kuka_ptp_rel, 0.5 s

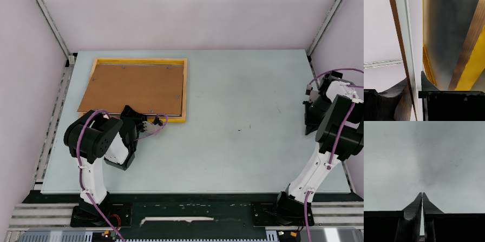R joints -25 116 82 -54 -1 -14, 313 -457 28, 5 -1 -100, -19 -98 0, 0. L joints -22 113 21 80 -17 86, 400 242 65, 98 -6 -19, -19 1 -98, 8. Camera -175 19 946, 50 1 -86, 0 -100 -1

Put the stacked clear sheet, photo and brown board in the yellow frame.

L: PTP_REL {A1 0.92, A2 1.00, A3 2.96, A4 -5.20, A5 1.89, A6 1.02}
L: GRIP(0.0)
